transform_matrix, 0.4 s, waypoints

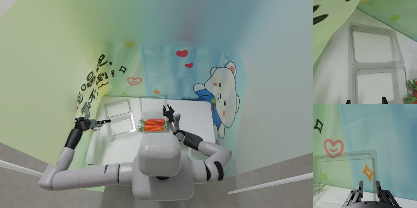R 520 -64 145, 94 31 12, 33 -93 -17, 26. L 396 399 132, 39 -26 -88, 22 -91 36, 68. Camera -103 30 1259, 50 -1 -86, -3 -100 0
right matrix: -0.061 0.330 0.942 0.520 -0.201 -0.929 0.312 -0.064 0.978 -0.170 0.123 0.145; gripper: 0.026
left matrix: 0.896 0.216 0.389 0.396 0.332 -0.907 -0.261 0.399 0.296 0.362 -0.884 0.132; gripper: 0.068

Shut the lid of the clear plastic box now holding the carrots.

right matrix: 0.184 0.259 0.948 0.547 -0.157 -0.945 0.288 -0.014 0.970 -0.202 -0.133 0.217; gripper: 0.006
left matrix: 0.896 0.216 0.389 0.396 0.331 -0.907 -0.260 0.399 0.297 0.362 -0.884 0.132; gripper: 0.069
